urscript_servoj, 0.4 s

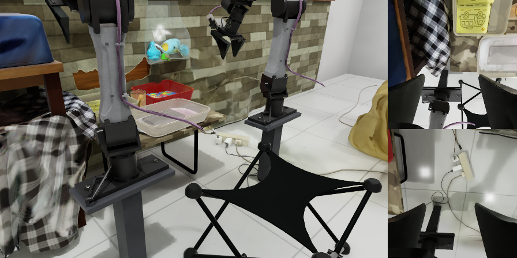R joints -17 84 80 -63 -9 -20, 299 -385 454, 42 4 -91, 9 -100 0, 81. L joints -15 87 110 -87 -6 -13, 274 250 571, 45 -1 -89, 0 -100 1, 87. Camera -537 582 655, 67 -62 -40, -67 -74 1
servoj([-0.2903, 1.4683, 1.3942, -1.0916, -0.1543, -0.3459]) # right
rq_move(18) # right
servoj([-0.2533, 1.5109, 1.9244, -1.5271, -0.1049, -0.2283]) # left
rq_move(0) # left

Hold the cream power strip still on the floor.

servoj([-0.3744, 1.6265, 1.0844, -0.6742, -0.2678, -0.6048]) # right
rq_move(41) # right
